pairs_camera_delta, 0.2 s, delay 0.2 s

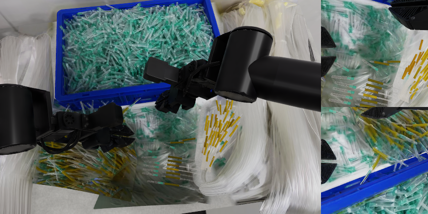R -1 -5 715, -43 25 87, 17 -92 35, 5. L -98 93 715, 54 20 82, 19 92 -35, 13. Camera 803, 0 -36 -93

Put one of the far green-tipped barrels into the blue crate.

R: position x=+3 y=-25 z=-5 rotation rx=+0.3 ry=-0.2 rz=-0.1 grip=-5 | L: position x=+23 y=+2 z=+9 rotation rx=+0.0 ry=-0.7 rz=+3.0 grip=-1
